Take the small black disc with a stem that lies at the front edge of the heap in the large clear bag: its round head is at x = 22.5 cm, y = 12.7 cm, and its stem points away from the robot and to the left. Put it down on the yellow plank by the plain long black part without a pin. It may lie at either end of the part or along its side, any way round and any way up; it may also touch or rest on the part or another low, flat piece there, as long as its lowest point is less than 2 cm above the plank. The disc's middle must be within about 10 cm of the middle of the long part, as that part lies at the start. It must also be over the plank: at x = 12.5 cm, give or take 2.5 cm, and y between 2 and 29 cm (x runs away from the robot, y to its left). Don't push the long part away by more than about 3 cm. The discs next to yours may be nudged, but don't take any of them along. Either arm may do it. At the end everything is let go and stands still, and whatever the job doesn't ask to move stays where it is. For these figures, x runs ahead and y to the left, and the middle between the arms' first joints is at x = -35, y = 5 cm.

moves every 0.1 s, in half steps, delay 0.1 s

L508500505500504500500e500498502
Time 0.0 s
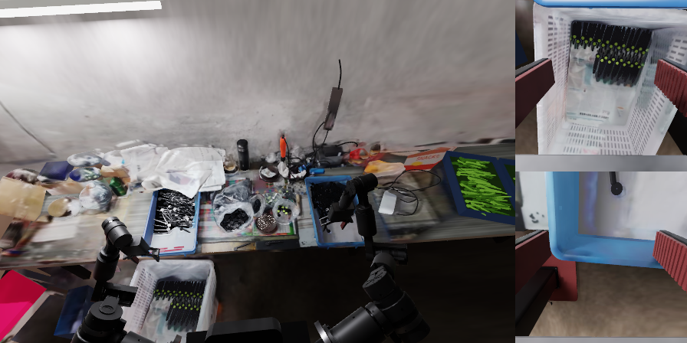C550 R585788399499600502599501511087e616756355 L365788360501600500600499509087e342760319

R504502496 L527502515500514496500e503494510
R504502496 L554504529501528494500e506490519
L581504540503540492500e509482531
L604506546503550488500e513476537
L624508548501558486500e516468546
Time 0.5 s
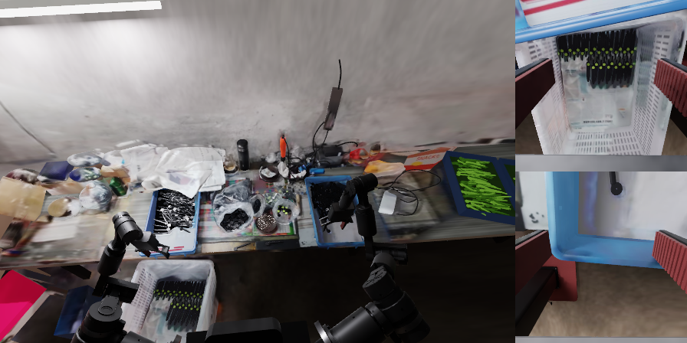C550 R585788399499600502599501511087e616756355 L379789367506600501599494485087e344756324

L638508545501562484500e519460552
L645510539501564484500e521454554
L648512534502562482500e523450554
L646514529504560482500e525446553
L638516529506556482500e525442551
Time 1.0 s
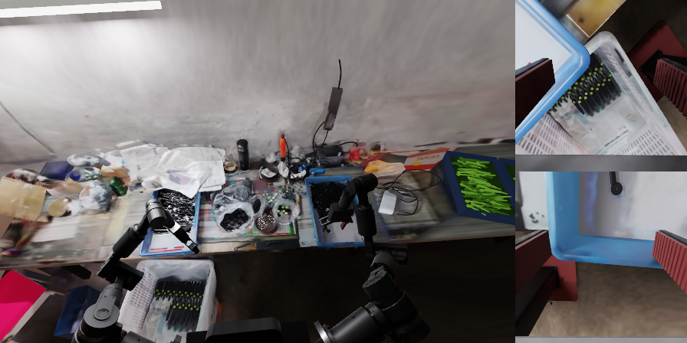C550 R585788399499600502599501511087e616756355 L417792378521598495571481432087e349745337

L627516536506548480500e526438549
L614516545508540481500e526436545
L597514557512534483500e525436538
L582510568516528483500e525438534
L565506578519522486500e522444528
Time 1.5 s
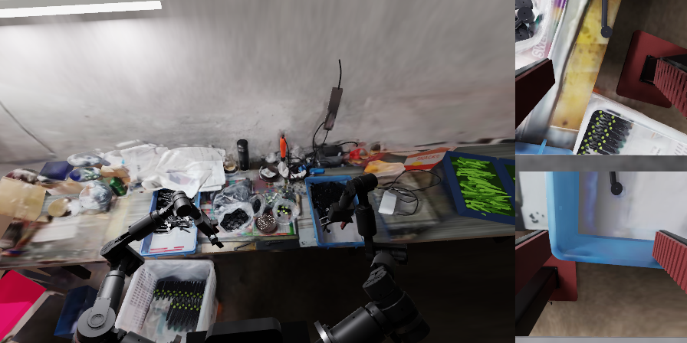C550 R585788399499600502599501511087e616756355 L448796391535593492533480408087e356729349

L550500587519516488500e522446524
L538496590519510490500e520452520
L526492585521508492500e515460513
L516490572519506494500e509468509
L509490555512502495500e507476507
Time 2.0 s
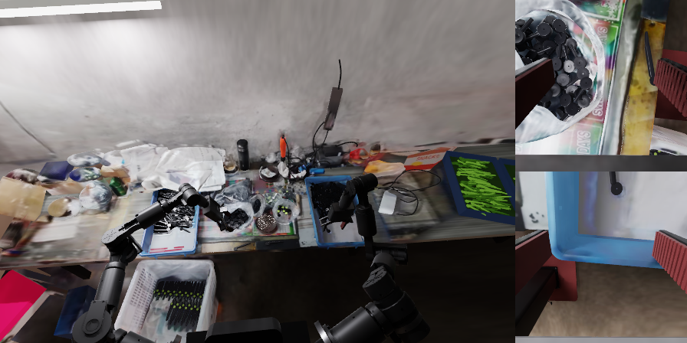C550 R585788399499600502599501511087e616756355 L459795414544589505519496402087e361717354

L505494531506502497500e506486505
L503498508e502496502
L502502496
L503502494
L503502494
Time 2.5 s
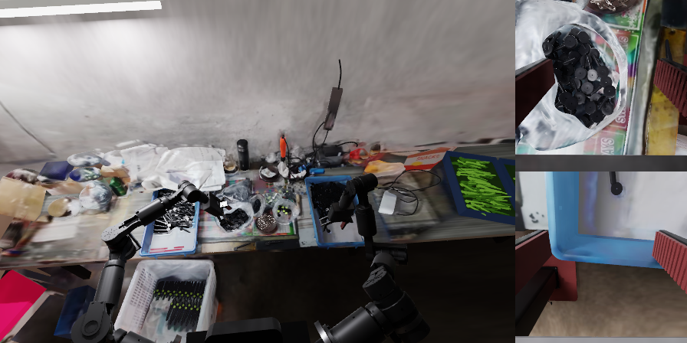C550 R585788399499600502599501511087e616756355 L459794421546588509519500402087e361714355

L505502492
L505502492
L502502496
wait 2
L500512498500500500460
L500524498500500500460
L500528496500500500460
L500530496500500500470
L500530496500500500489
L500528496
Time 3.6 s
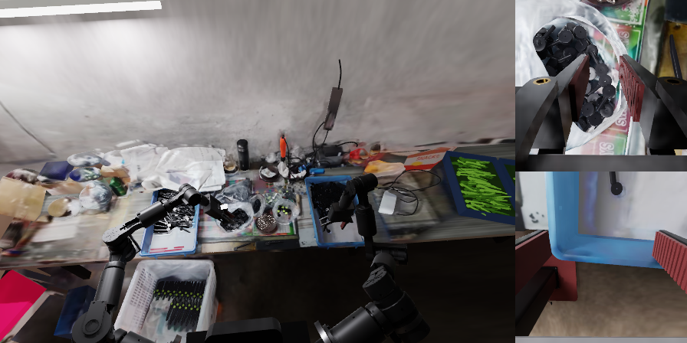C550 R585788399499600502599501511087e616756355 L459799420546588509519500402027e361716354

L500526498
L500520498
L500518498
L500518498
L500518498
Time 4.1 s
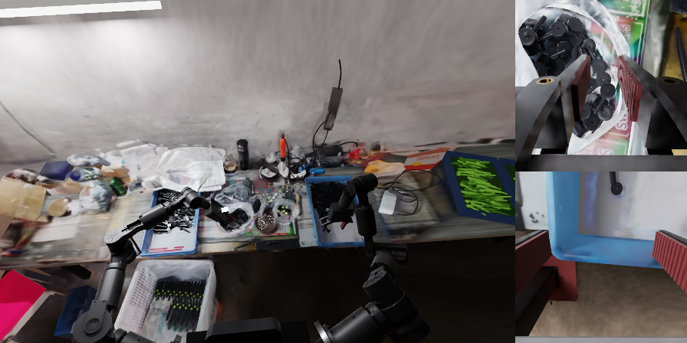C550 R585788399499600502599501511087e616756355 L459805420547588509519500402026e362719354

L502516498
L500516498
L500514498
L500512498
L500512500
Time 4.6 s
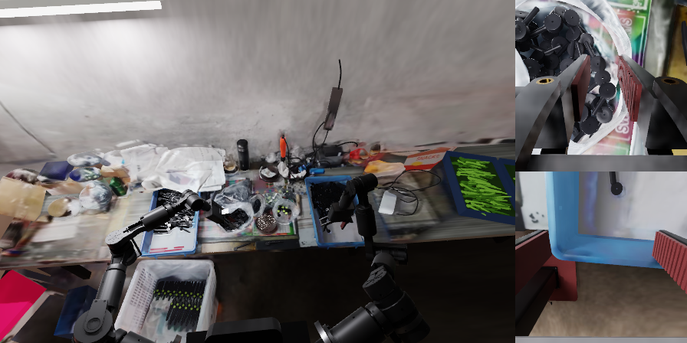C550 R585788399499600502599501511087e616756355 L459808419546588509519500402026e362720353

L500512500
L500510498
L500508498
L500508500
L502506500
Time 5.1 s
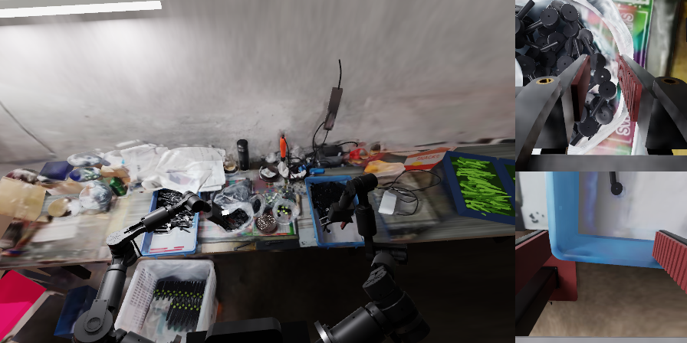C550 R585788399499600502599501511087e616756355 L459811419546588509519500402026e362721353

L500506498
L500506498
L500506500
L500506500
L500506500
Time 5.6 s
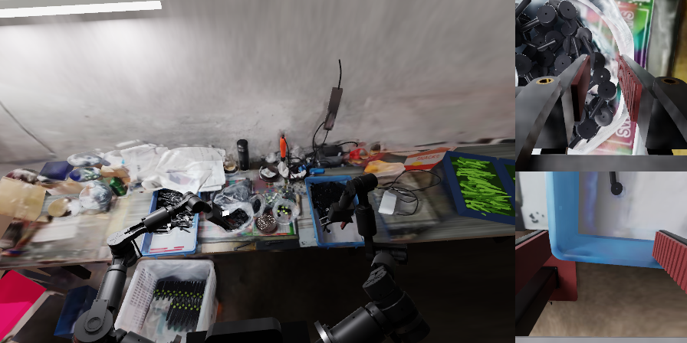C550 R585788399499600502599501511087e616756355 L459812419546588509519500402026e362722353

L500506500
L500506500
L500506498
L500506498
L500504500
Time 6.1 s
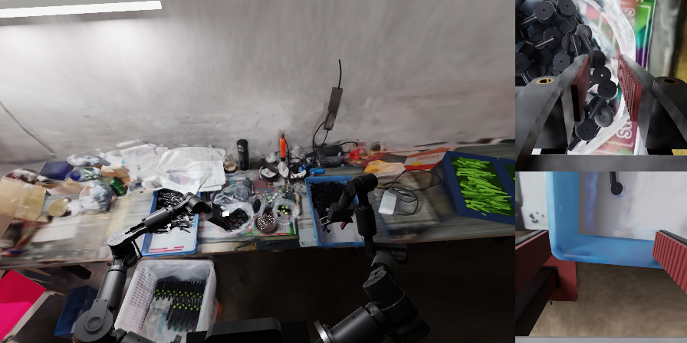C550 R585788399499600502599501511087e616756355 L459814419546588509519500402026e363723353

L500504500
hold
hold
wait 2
L500508502
L499514506
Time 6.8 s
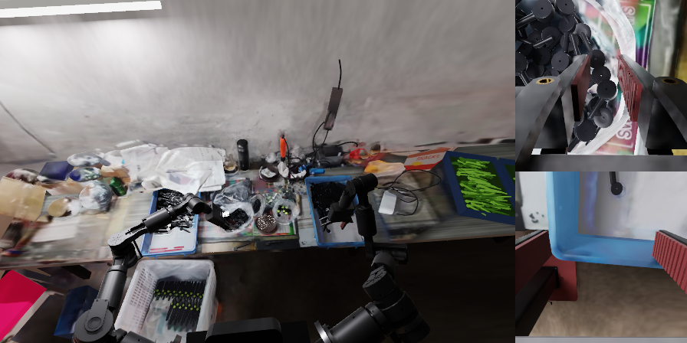C550 R585788399499600502599501511087e616756355 L459814419546588509518500402026e363723353

L500516504
L502516500
L500510500
L500506500
L500504500500500500495
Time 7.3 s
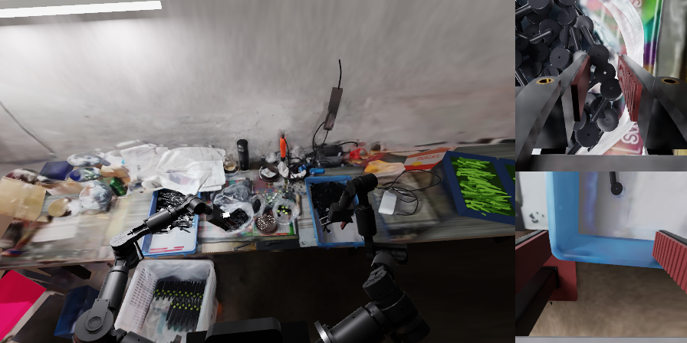C550 R585788399499600502599501511087e616756355 L459818420546588509518500402026e364724353

L500502500500500500495
L500500500500500500494
L500500500500500500494
L500500500500500500495
L500500500500500500494
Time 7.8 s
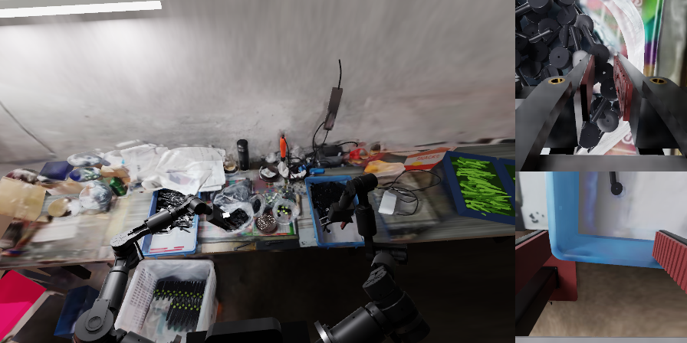C550 R585788399499600502599501511087e616756355 L459818420546588509518500402018e364725353

L500500500500500500495
L500500500500500500495
L500492500500500500507
L500486498
L502478496
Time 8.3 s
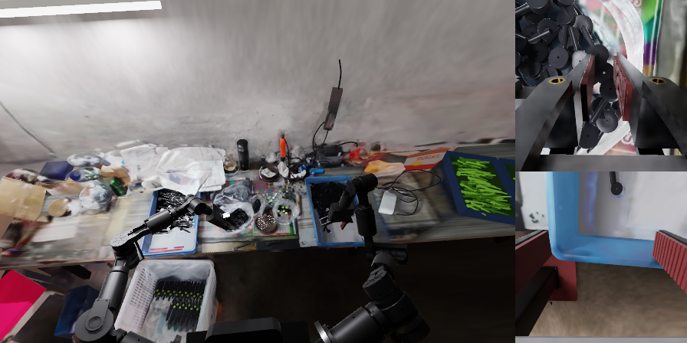C550 R585788399499600502599501511087e616756355 L460818420546588509518500402018e364724353

L500472496
L500470496
L501472494
L503472494
L500480498
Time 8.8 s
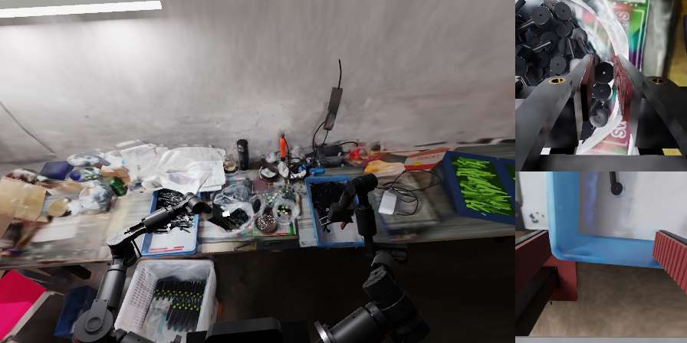C550 R585788399499600502599501511087e616756355 L460811418546588509518500402018e362722353

L500490500
hold
hold
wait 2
L499506486e494506497
L494520451498502502500e477524486
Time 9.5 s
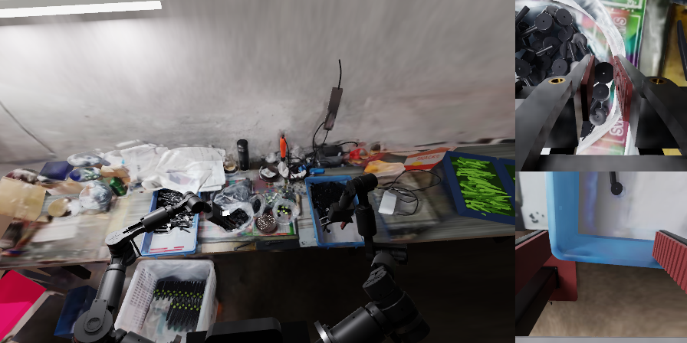C550 R585788399499600502599501511087e616756355 L460809417546588509518500402018e360722352

L490530417496504504500e462544472
L487526402e449556461
L486512406500500498500e444554455
L487500426502498498500e450544457
L488498455504500498500e469528471
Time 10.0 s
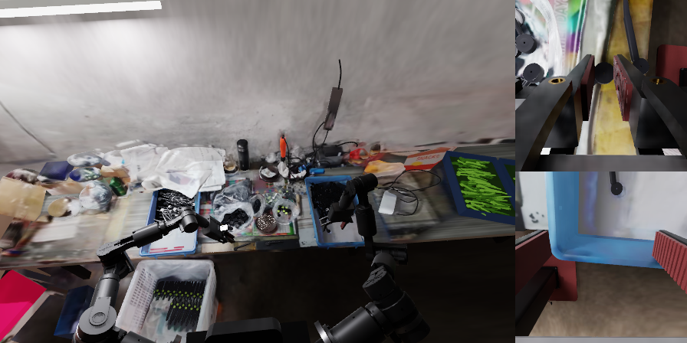C550 R585788399499600502599501511087e616756355 L458813397546589507518499402018e351731345

L496498482e485512487
L498500496
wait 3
L500504500
L498510500
L498510500
